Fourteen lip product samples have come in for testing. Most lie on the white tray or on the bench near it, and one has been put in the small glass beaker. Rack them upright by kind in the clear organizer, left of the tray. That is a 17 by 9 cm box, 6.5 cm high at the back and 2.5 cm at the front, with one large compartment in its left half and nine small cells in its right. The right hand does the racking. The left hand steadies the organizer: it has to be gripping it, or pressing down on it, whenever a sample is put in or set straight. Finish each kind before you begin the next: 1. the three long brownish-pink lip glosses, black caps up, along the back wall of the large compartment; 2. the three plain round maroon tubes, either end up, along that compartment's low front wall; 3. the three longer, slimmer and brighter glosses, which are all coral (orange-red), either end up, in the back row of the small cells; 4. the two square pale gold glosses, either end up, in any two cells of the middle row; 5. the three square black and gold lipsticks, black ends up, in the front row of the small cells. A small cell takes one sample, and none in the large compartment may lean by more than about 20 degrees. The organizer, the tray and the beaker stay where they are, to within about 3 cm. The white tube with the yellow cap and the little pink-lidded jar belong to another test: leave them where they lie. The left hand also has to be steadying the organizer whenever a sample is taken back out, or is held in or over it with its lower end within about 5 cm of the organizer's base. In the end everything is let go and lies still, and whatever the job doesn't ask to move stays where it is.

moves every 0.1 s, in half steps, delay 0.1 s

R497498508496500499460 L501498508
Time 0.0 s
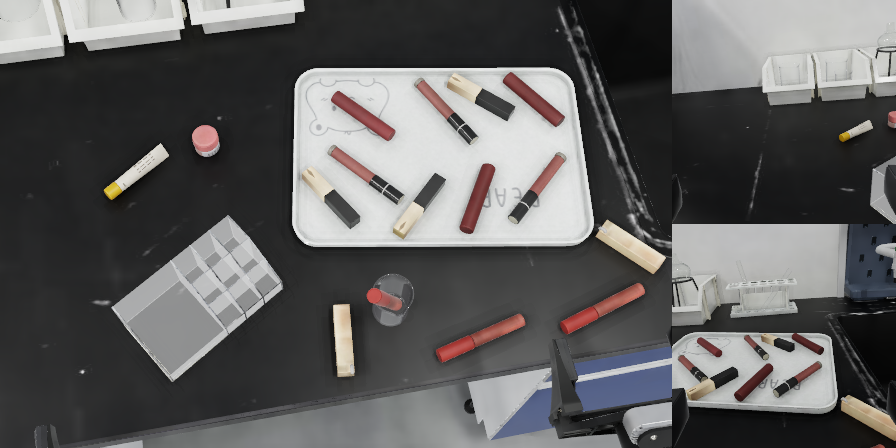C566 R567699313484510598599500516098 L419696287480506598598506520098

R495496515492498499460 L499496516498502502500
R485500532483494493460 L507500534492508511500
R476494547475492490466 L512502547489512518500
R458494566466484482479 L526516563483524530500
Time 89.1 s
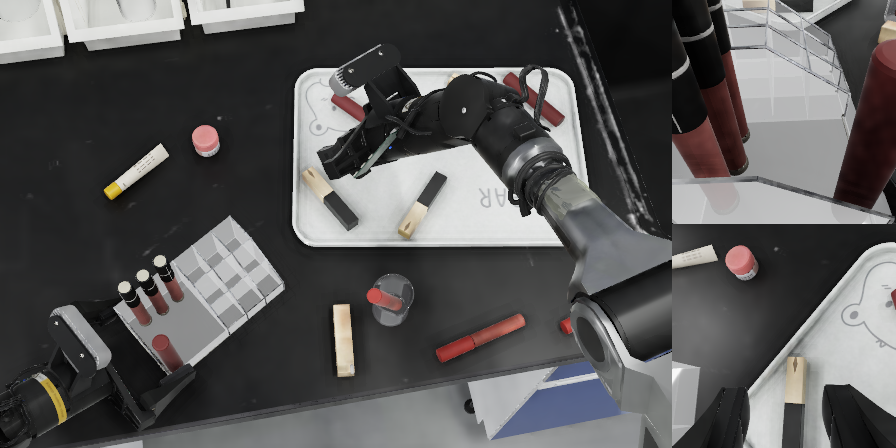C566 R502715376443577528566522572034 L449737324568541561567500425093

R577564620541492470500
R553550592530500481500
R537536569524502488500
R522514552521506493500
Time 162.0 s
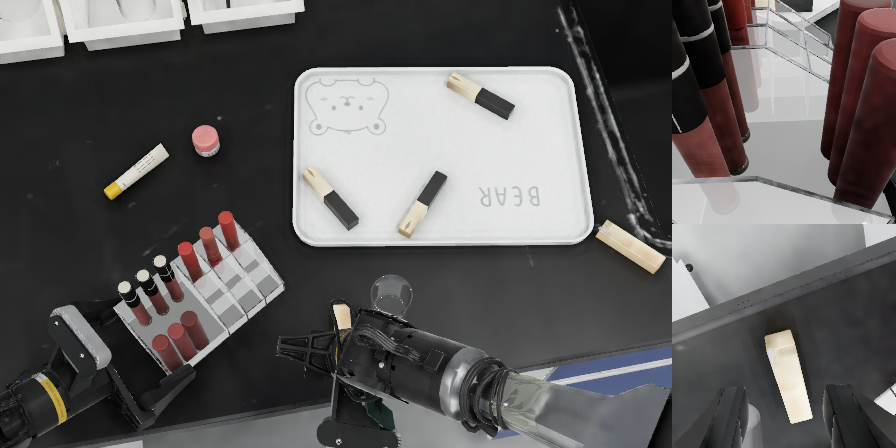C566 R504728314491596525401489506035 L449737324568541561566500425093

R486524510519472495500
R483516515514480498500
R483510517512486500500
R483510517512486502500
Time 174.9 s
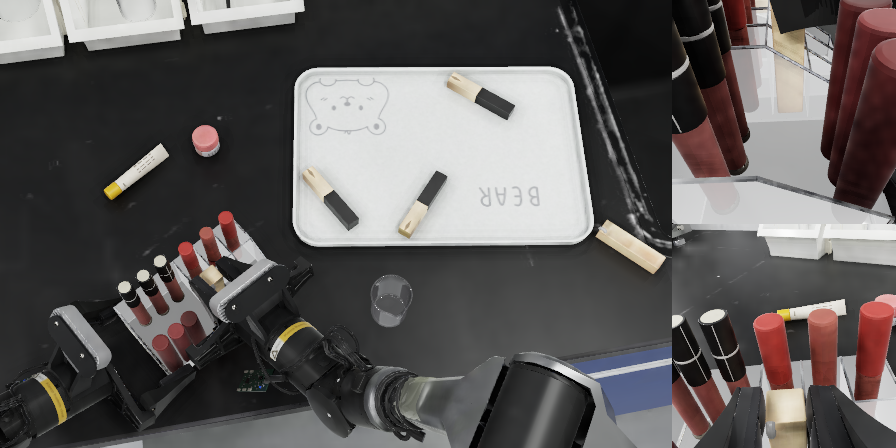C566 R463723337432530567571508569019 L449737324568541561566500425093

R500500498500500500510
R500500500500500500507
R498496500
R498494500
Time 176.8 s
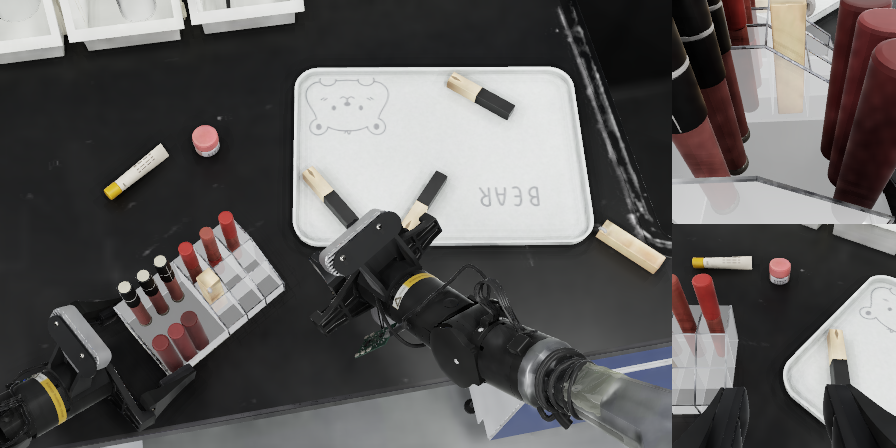C566 R502712343447556564572490569035 L449737324568541561566500425093

R665540530473502445500
R666542528469502446500
R664542528460502447500
R666544526456502448500
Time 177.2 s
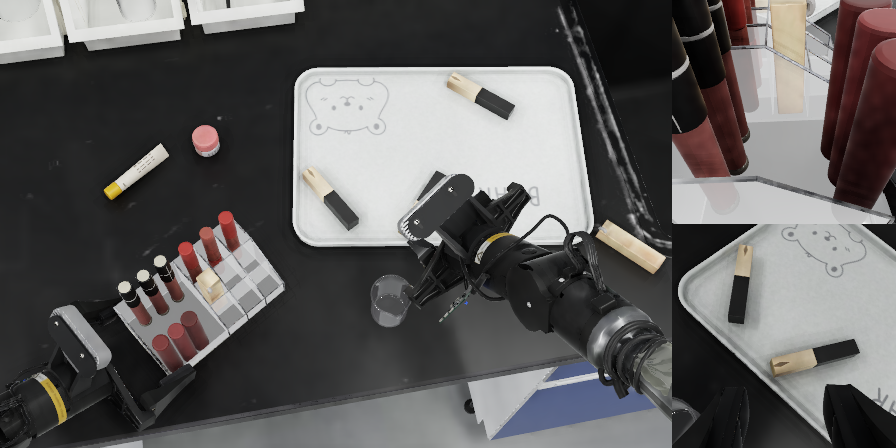C566 R529715349467575557569478569035 L449737324568541561566500425093

R665552520447500451500
R668564514439500451500
R665570507433498454500
R664572503430498458500
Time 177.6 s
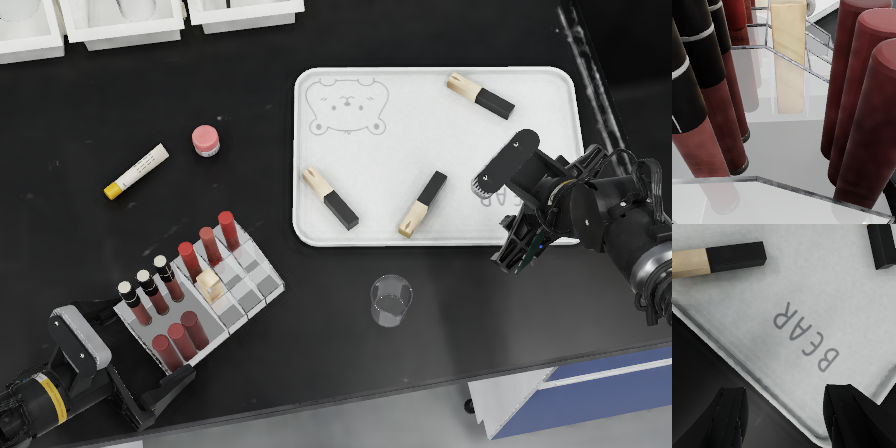C566 R556719357490591541564475572035 L449737324568541561566500425093

R645572494433498466500
R626570485436498473500
R587562476446498483500
R558554469455498488500
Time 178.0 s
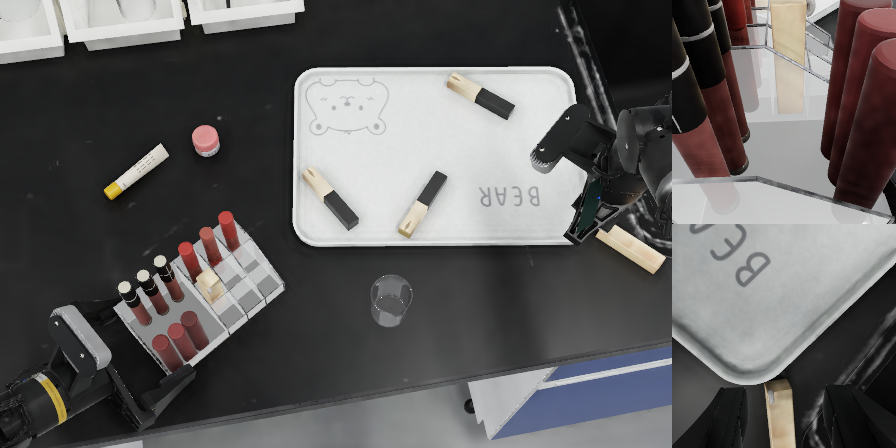C566 R578727362507598517560482578035 L449737324568541561566500425093

R529538462466498494500
R515524458472500497500
R509516459476500498500
R507512461478500498500
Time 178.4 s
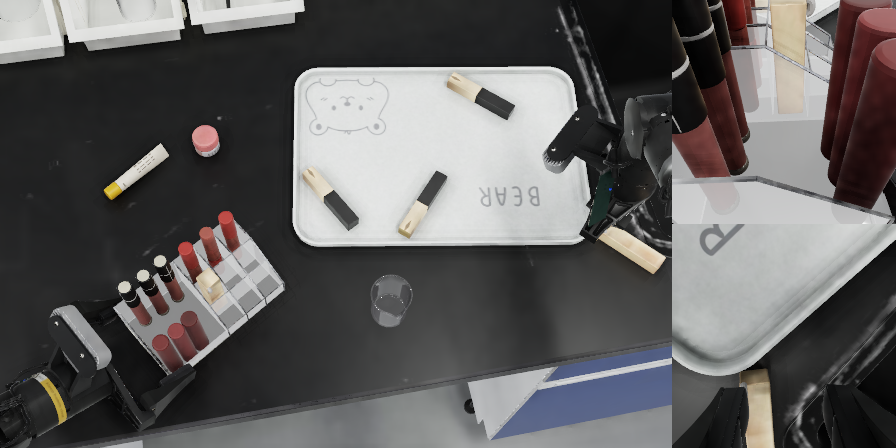C566 R582731363510599511559486580035 L449737324568541561566500425093

R507512459478502500500
R505514458478502500500
R504512462478502500500
R503508468482500499500
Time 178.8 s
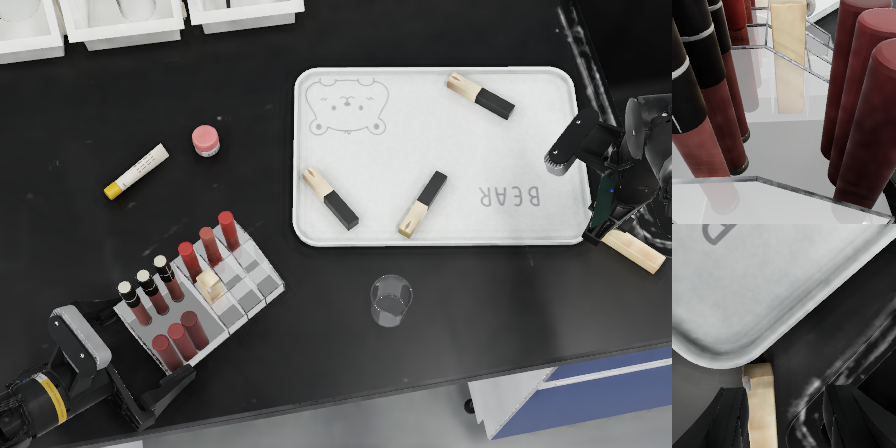C566 R583732362510599507559488580035 L449737324568541561566500425093

R502504478488500500500
R500502486494500501500
R499500492
R499500496
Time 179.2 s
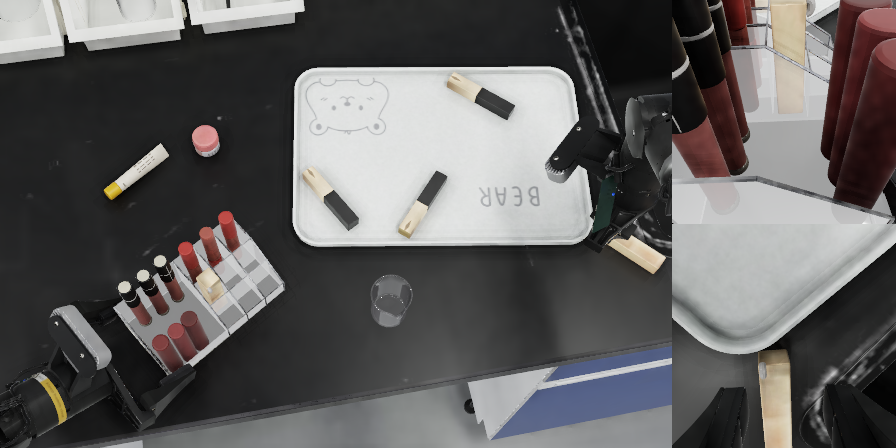C566 R584732359510599502559492581035 L449737324568541561566500425093

hold
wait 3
R499516496496500499500
R497530493492500501500
R497544493488502500500
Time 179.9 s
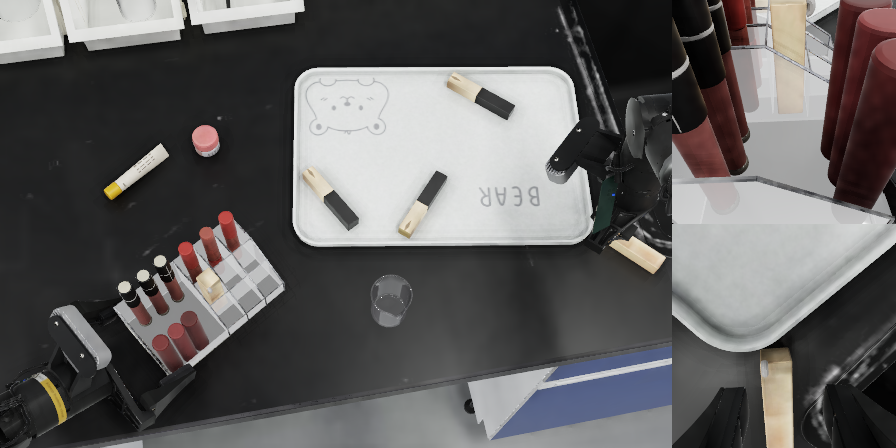C566 R584733359510599501559493581035 L449737324568541561566500425093

R497552495486502500500
R496542499490500500500
R498530502494500501500
R495520503496502501500
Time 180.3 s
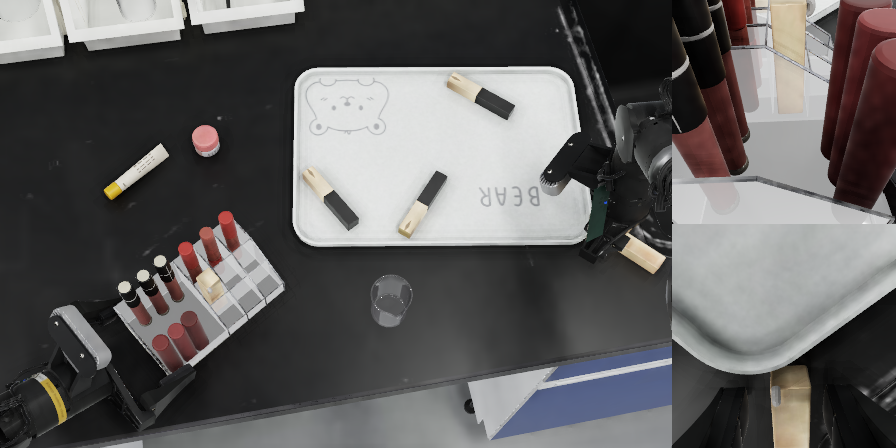C566 R584740357510599493559500581035 L449737324568541561566500425093

R497516506
R497510506
R497504504
R497506504
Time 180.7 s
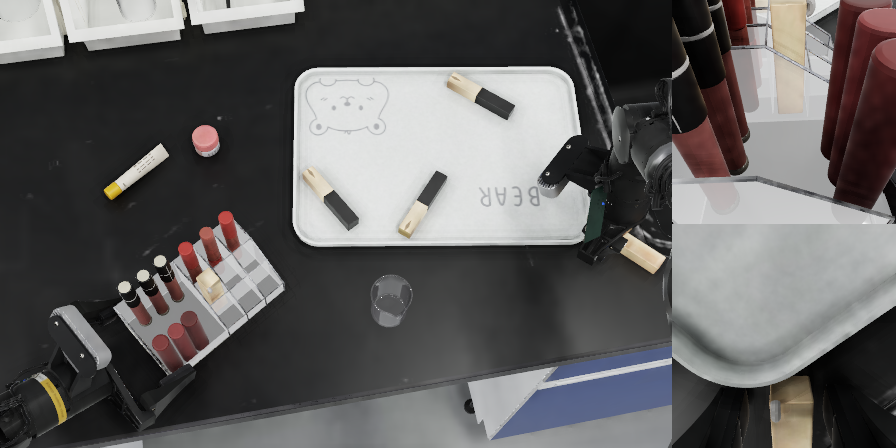C566 R584742357510599491559501581035 L449737324568541561566500425093

R497504504
R497506504500502500476
R497506504500502500476
R497506504500500500487
R497504504500500500493
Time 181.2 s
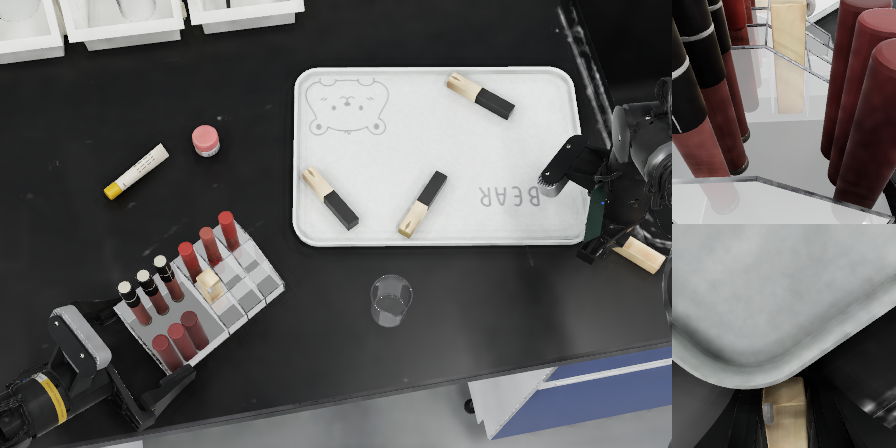C566 R584742357510599491559501581019 L449737324568541561566500425093

R498504502500500500493
R498504502500500500493
R498488500504500501490
R500472502508498499490
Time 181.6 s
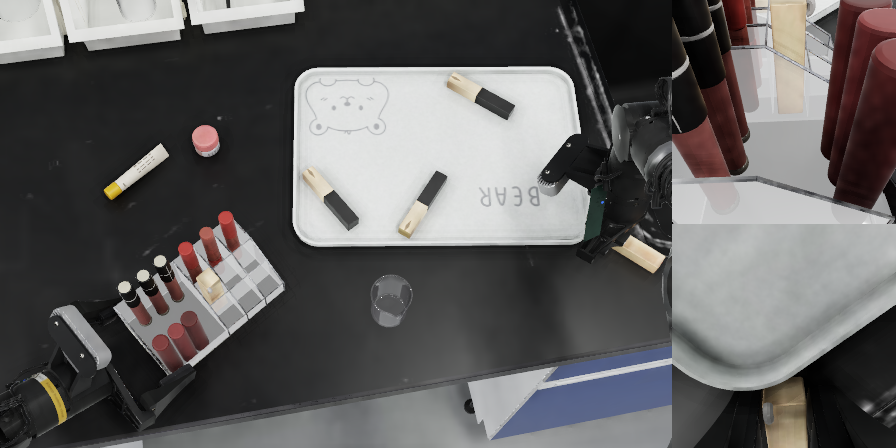C566 R584742357510599491559501580019 L449737324568541561566500425093

R500474502506500499490
R500476500
R500478498
R500478498504500499504
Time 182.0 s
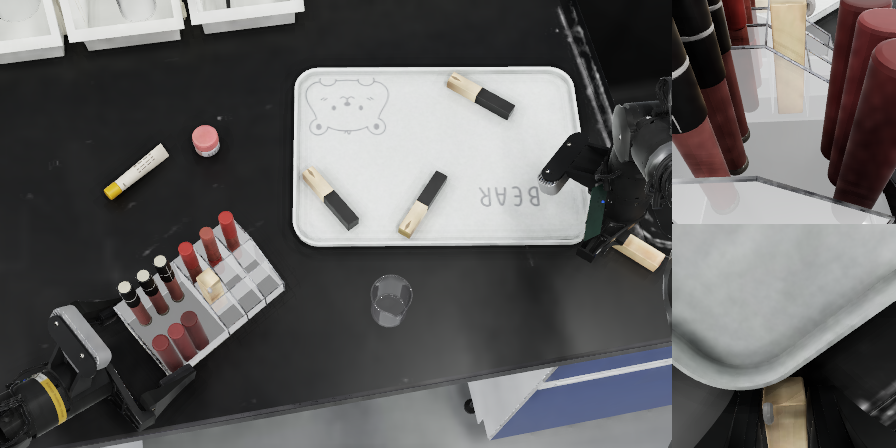C566 R583742358510599493559500580019 L449737324568541561566500425093

R500478498504498499490
R500480498504500499493
R500484498502500500494
R501492496500500500493
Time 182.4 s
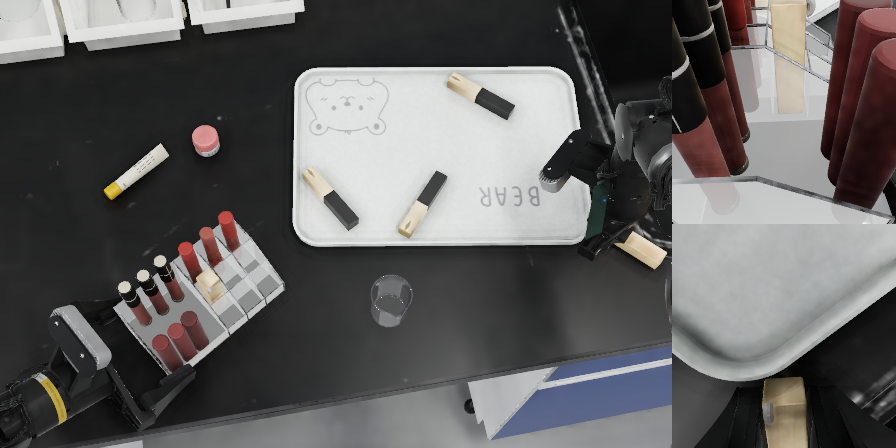C566 R583740358510599495560498580019 L449737324568541561566500425093

R499498496
R499500496
R501500496
hold
hold
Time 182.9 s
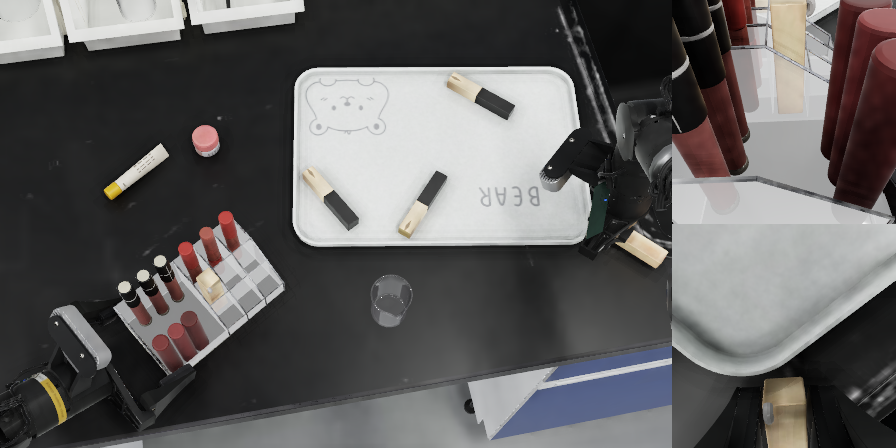C566 R583739358510599495560498580019 L449737324568541561566500425093

hold
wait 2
R496486499504500501490
R492474499
R480462501514500502490
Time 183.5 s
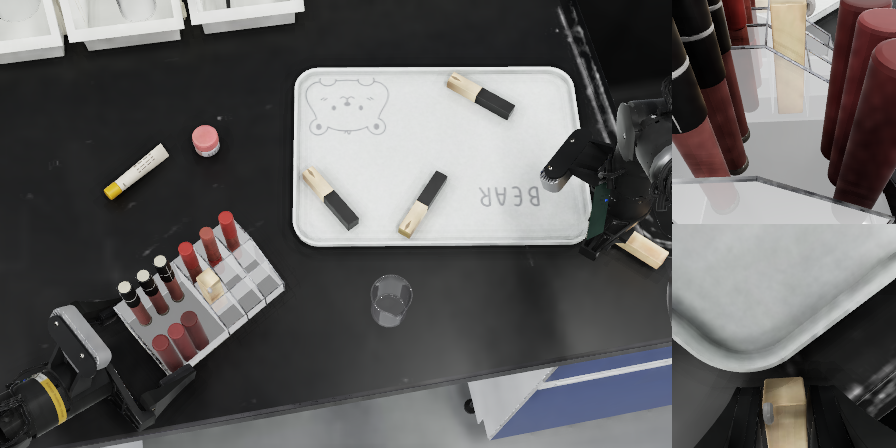C566 R583738358510599495560498580019 L449737324568541561566500425093

R467458503521500506490
R444450505535500510490 L500500500500500500504
R429444510546500514490 L500500500500500500490
R400434516561500520490 L498500500500500500493
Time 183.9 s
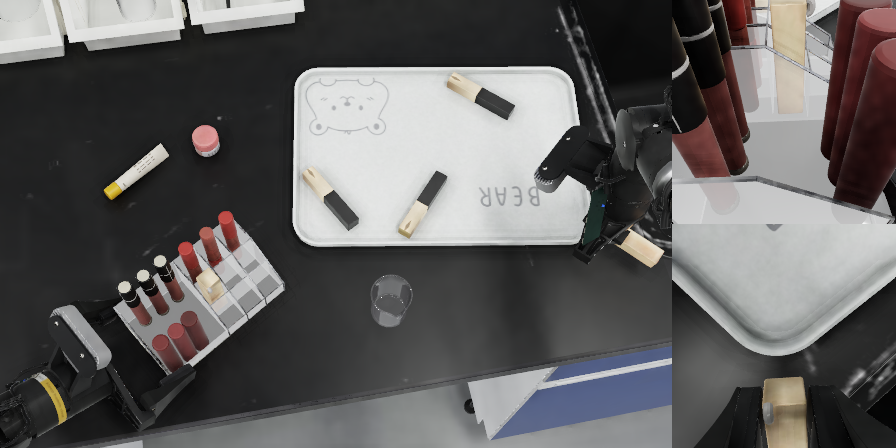C566 R578730355508600505559491580019 L449737324568541561566500425093

R381426519570500528490 L498500500500500500493
R363422520575500537490 L500500500500500500493
R357420521576500543490
R349422519573500551490
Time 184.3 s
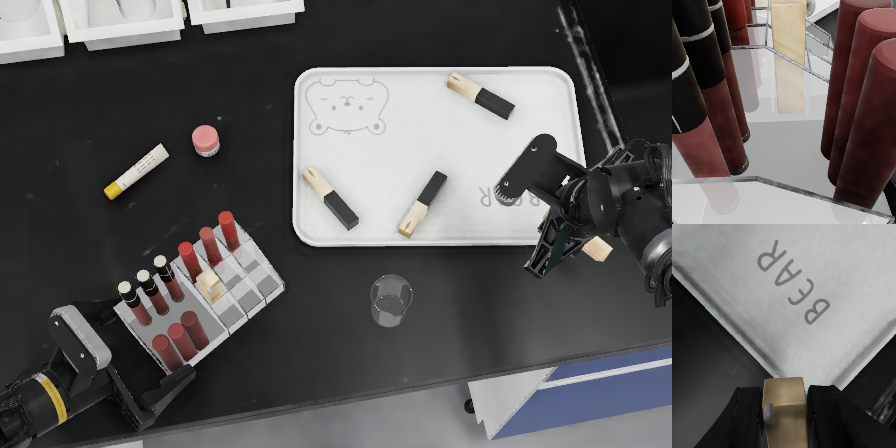C566 R559720353494593537560473575019 L449737324568541561566500425093

R347422519568500556490
R343424518563500561490
R343424516558500565490
R341428514552498566490
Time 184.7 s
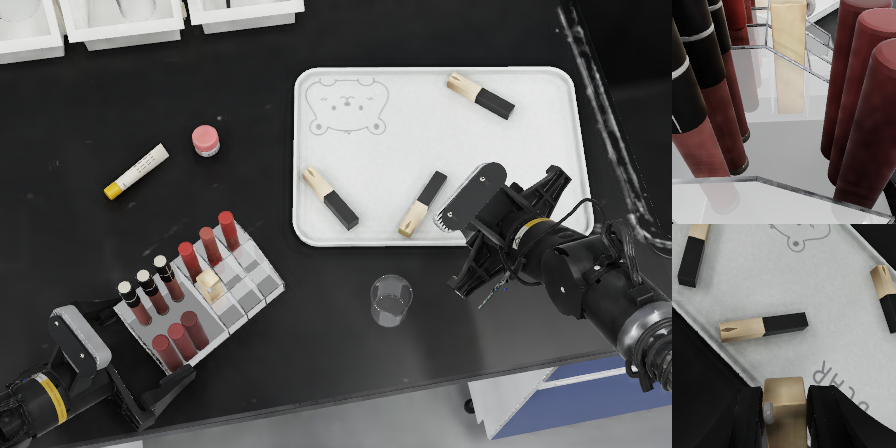C566 R535712350470574561565469569019 L449737324568541561566500425093

R342430512548498567490
R338436509541496568490
R337446505537496567490
R340454501533496568490
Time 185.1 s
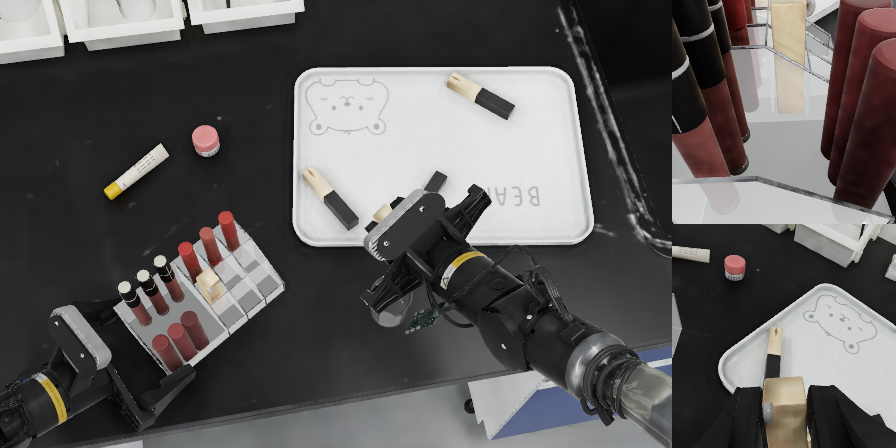C566 R509707347449550570570478568019 L449737324568541561566500425093

R344454500531498568490
R359448505530500564490
R375442505531500558490
R409438511528502549490
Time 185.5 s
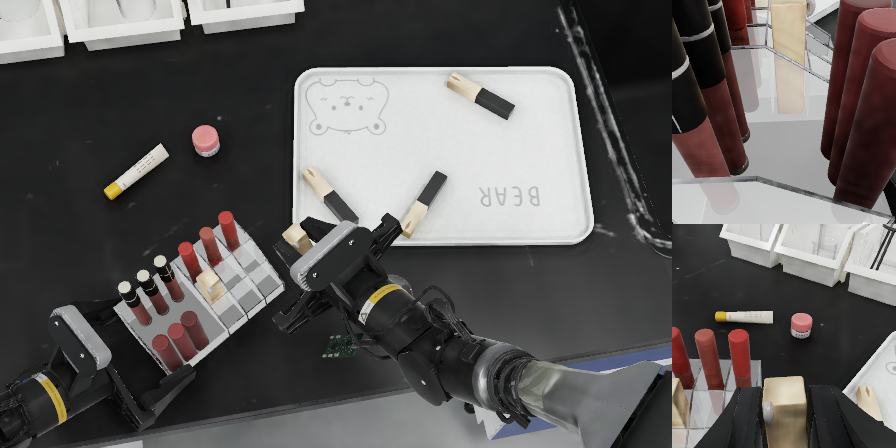C566 R485710343436532570572492569019 L449737324568541561566500425093

R433436513528502541490
R461434516525504533490
R477434518524504528490
R487434518522504524490
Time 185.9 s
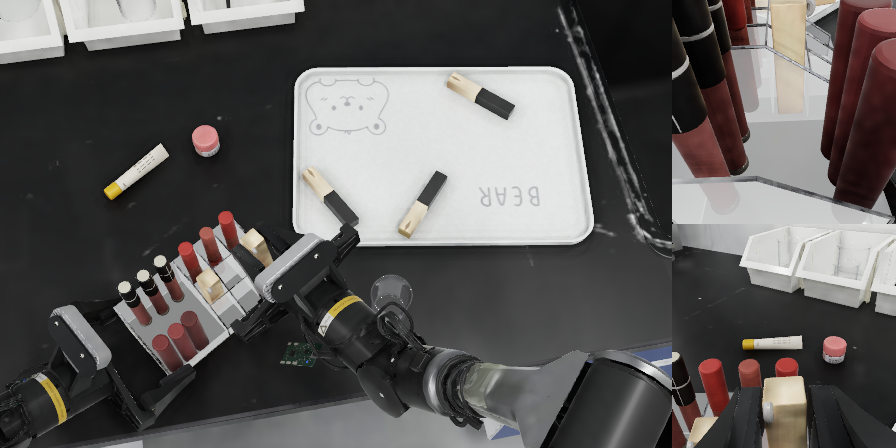C566 R476711342433524570572497570019 L449737324568541561566500425093

R491434519520504524490
R491434519520504524490
R491434519521504522490
R493440517521504520490
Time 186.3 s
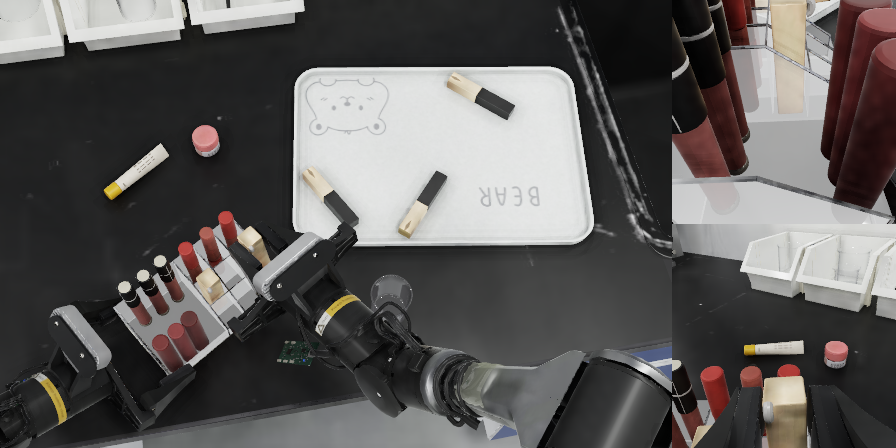C566 R475709343432521570572499569019 L449737324568541561566500425093

R498452514518504515490
R501464508514504513490
R503474507511502508490
R501484504505502505490
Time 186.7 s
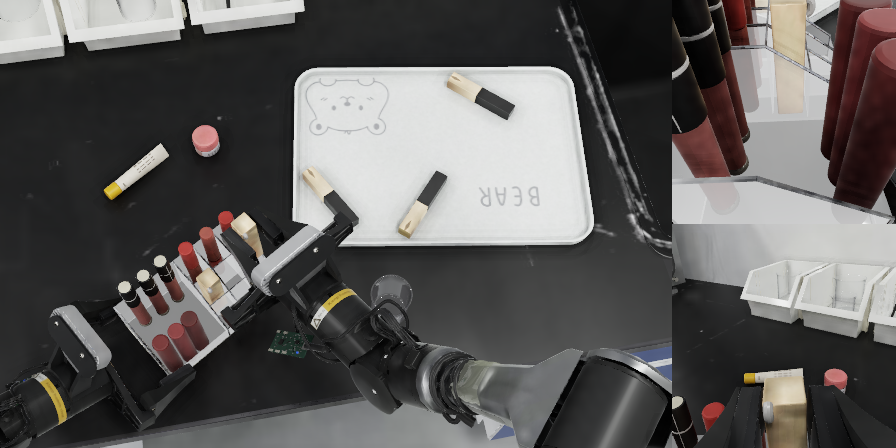C566 R474704344432513572573499569019 L449737324568541561566500425093

R502492502
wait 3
R497512506496498501490
R492526509492496501490
R492534509494496501490
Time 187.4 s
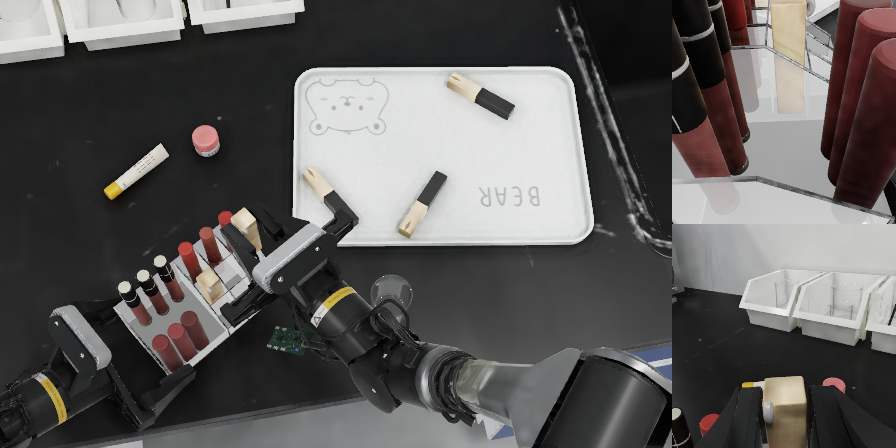C566 R474703345432511573573500568019 L449737324568541561566500425093

R493538503496496499490
R496526499
R496512497
R498502498
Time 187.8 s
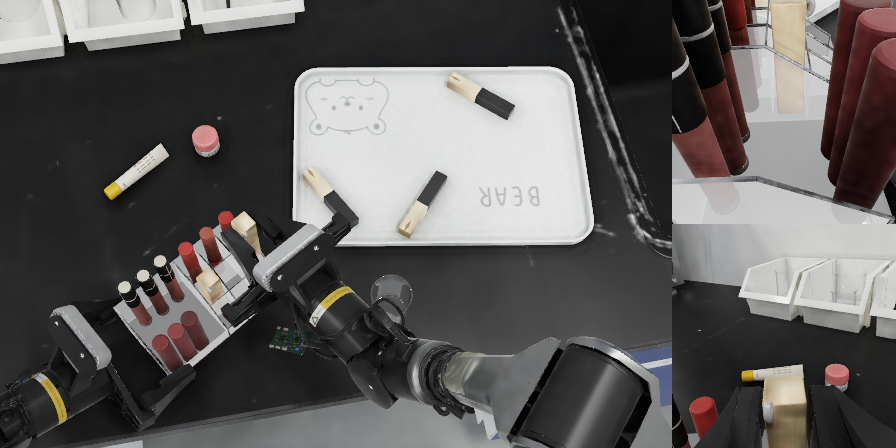C566 R473708346432513572573501569019 L449737324568541561566500425093

hold
hold
hold
hold
hold
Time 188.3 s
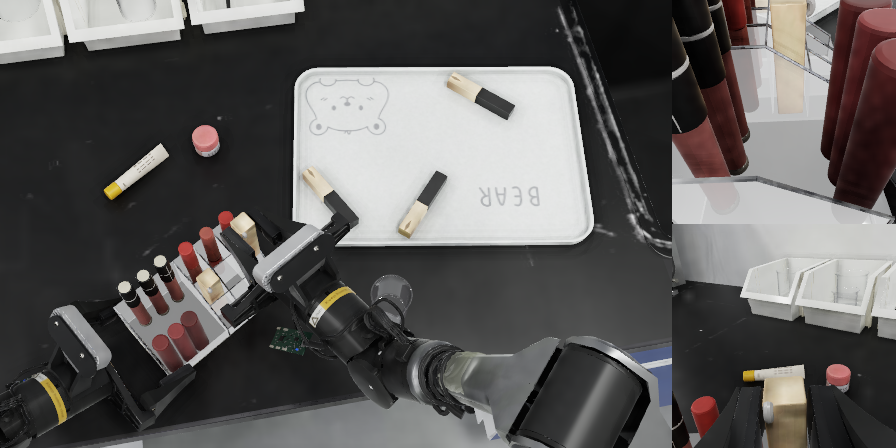C566 R473708346431512572572501569019 L449737324568541561566500425093

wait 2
R500512500498500498490
R498522502497500495490
R493530503
R491532507
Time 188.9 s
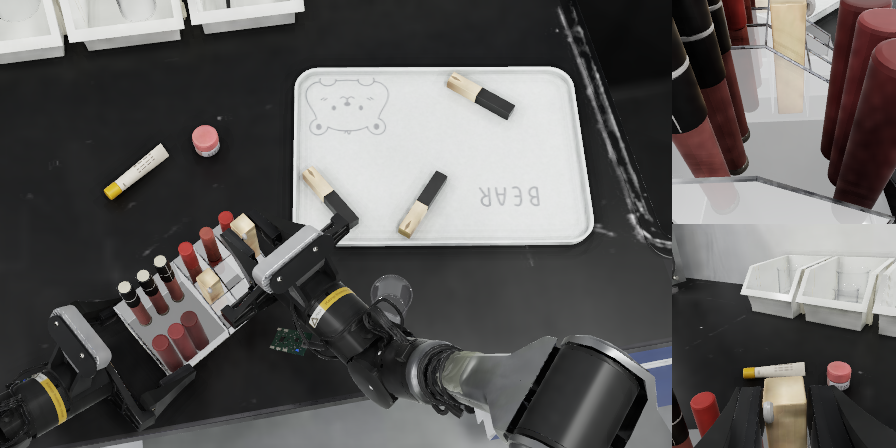C566 R473710346431514571572501569019 L449737324568541561566500425093

R491532505498500498490
R491530503
R496530499
R499532494
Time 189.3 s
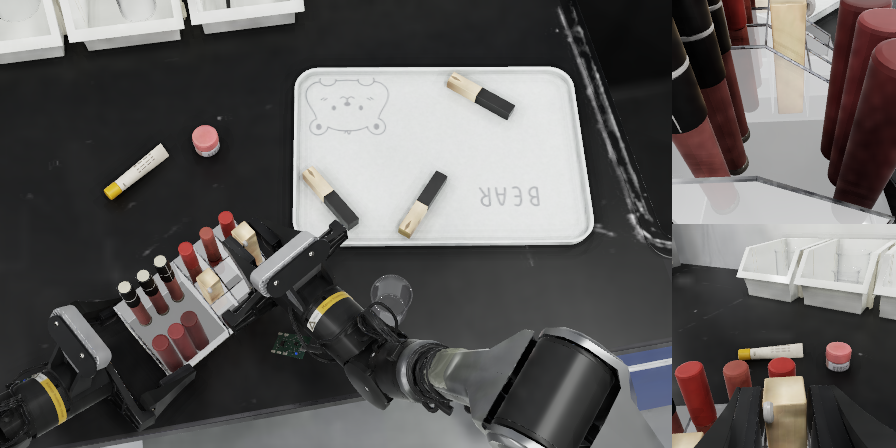C566 R473717347432517571572500569019 L449737324568541561566500425093

R499532494504498503490
R499534492503498505490
R500530490
R501524492
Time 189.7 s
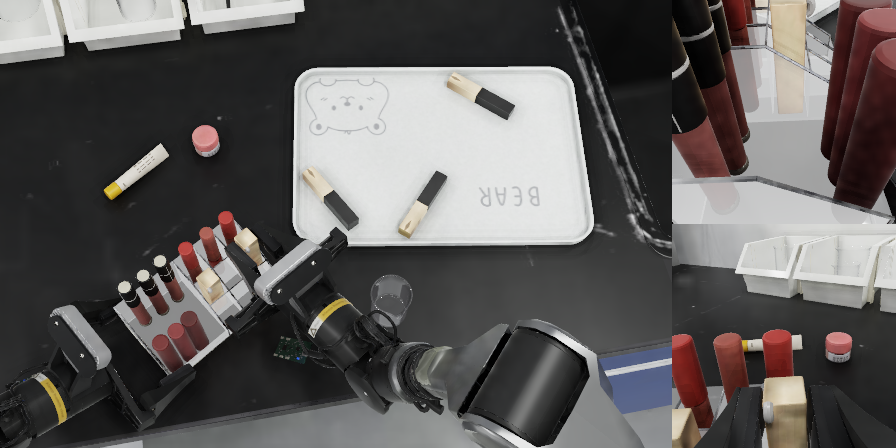C566 R473722347432514572572501569019 L449737324568541561566500425093

R499512492
R499506492
R499504492
R499504492
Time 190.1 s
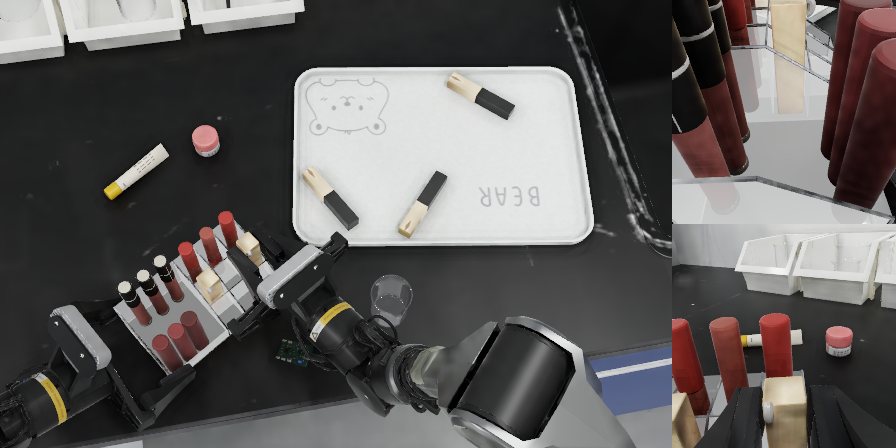C566 R473724347431513572572501569019 L449737324568541561566500425093

R499504492
R499504492
R499504494
hold
hold
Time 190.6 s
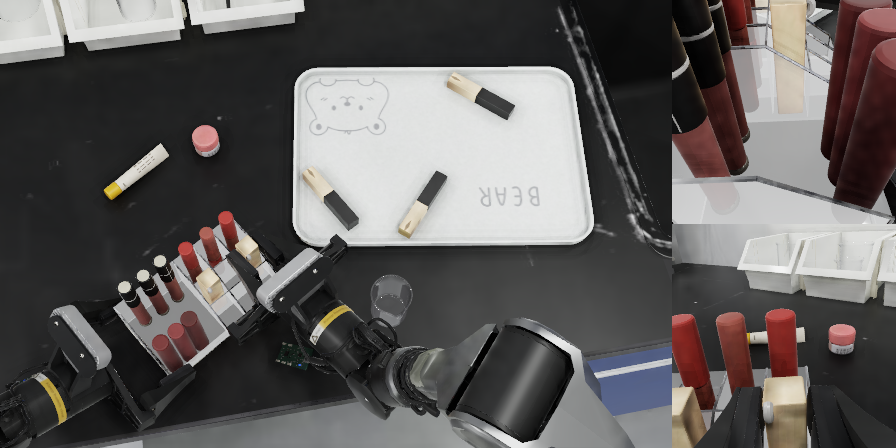C566 R473724346431514571572501570019 L449737324568541561566500425093

hold
hold
R502500500500500500514
R502498500500500500509
R502498500500500500505
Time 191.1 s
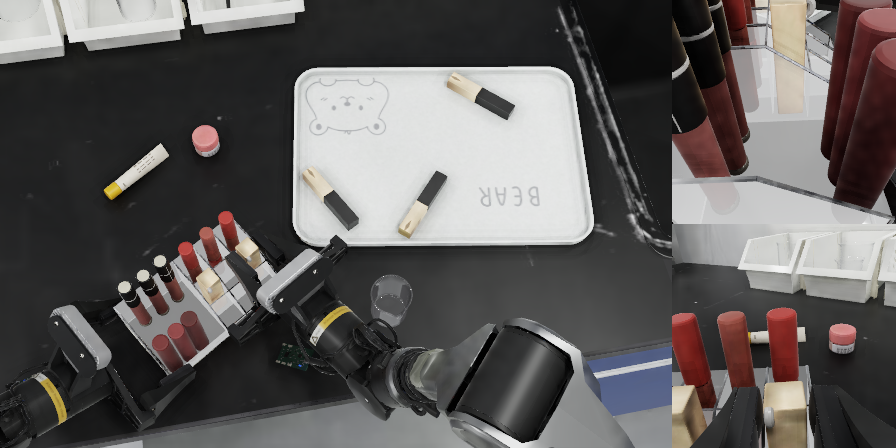C566 R473724346431514571572501570025 L449737324568541561566500425093

hold
hold
hold
R505488495
R512476488
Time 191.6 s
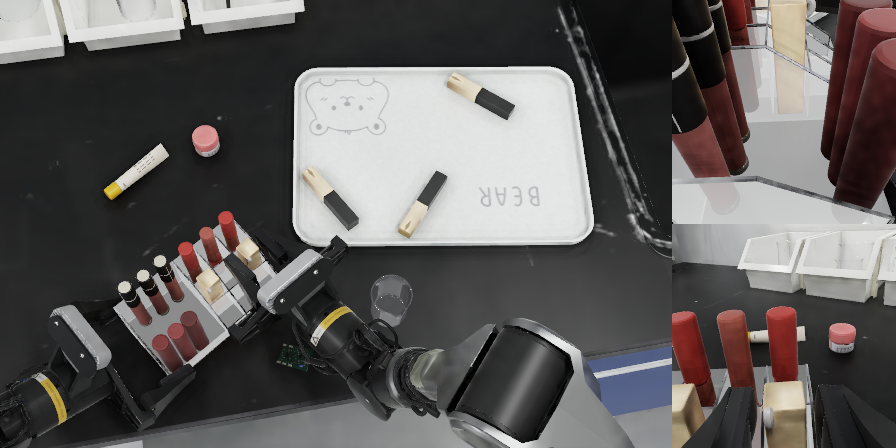C566 R473724346431514571572501570027 L449737324568541561566500425093

R517462483
R517452481500500500500
R522454491495502493500
R530460505490504486500
